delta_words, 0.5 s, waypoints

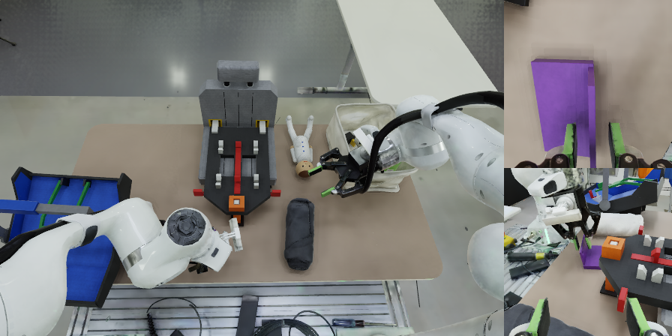R 197 701 416, -91 23 -35, -36 0 93, 67. L -127 850 275, -5 98 19, 25 20 -95, 30. Camera 897, 2 83 55, 100 -3 0

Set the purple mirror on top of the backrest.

R right 0 tipaway 0 close 1 L down 13 away 3 tipaway 1 close 30
